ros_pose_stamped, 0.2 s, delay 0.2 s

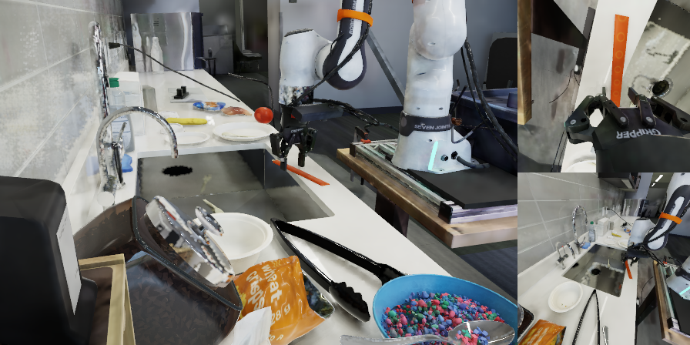R 332 -65 186, 1 0 -100, 94 35 1, 56. Camera 639 931 553, -20 -92 -35, -98 21 0
pose: {position: {x: 0.3324, y: -0.0649, z: 0.1859}, orientation: {x: 0.572, y: 0.820, z: 0.003, w: 0.005}}
gripper: {position: 0.0558}

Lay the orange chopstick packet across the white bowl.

pose: {position: {x: 0.3316, y: -0.0629, z: 0.1864}, orientation: {x: 0.571, y: 0.821, z: 0.002, w: 0.002}}
gripper: {position: 0.0562}
